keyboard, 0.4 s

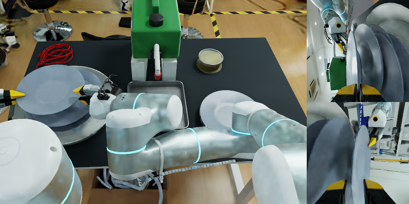R -261 709 605, -87 34 34, -32 -94 12, 29. L -466 715 602, 89 23 39, -21 97 -9, 4. Camera 845, 1 78 63, 100 -1 0

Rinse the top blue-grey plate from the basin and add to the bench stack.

R> a6 f2 w2 L> x4
